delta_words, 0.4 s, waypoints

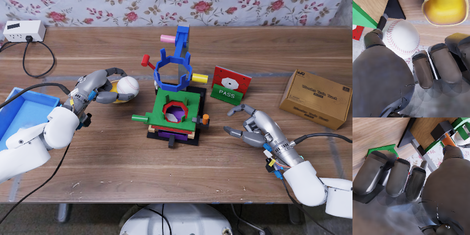R 153 733 362, -86 43 27, -32 -6 -94, 37, tips -49 -137 236, -47 -185 236, -19 -143 134, -1 -140 129, 18 -149 122. L -165 728 479, 64 74 21, -37 5 93, 65, tips -67 129 229, -69 208 228, -29 149 127, -8 150 123, 8 157 114. Camera 863, -1 89 46, 100 1 0

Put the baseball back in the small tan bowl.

R right 0 open 3t500500500i500500500m500500500 L left 45 down 27 away 46 tipaway 1 ccw 11 tipleft 4 close 15i500500500
